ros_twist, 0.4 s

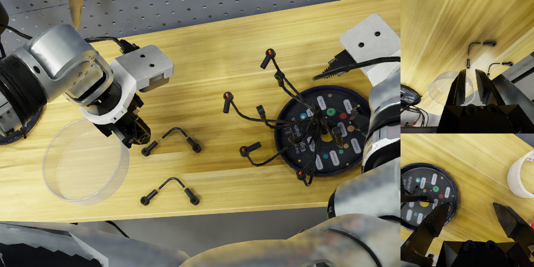R 332 -161 16, 42 24 -87, 59 -80 7, 82. L 267 148 50, -1 0 -100, -66 -75 1, 17. Camera -15 -215 697, 37 37 -85, 15 -93 -33

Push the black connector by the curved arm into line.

right_twist: {linear: {x: 0.000, y: 0.000, z: 0.000}, angular: {x: 0.00, y: 0.00, z: 0.00}}
right_gripper: {position: 0.082}
left_twist: {linear: {x: 0.000, y: 0.001, z: -0.002}, angular: {x: -0.03, y: 0.01, z: 0.01}}
left_gripper: {position: 0.018}
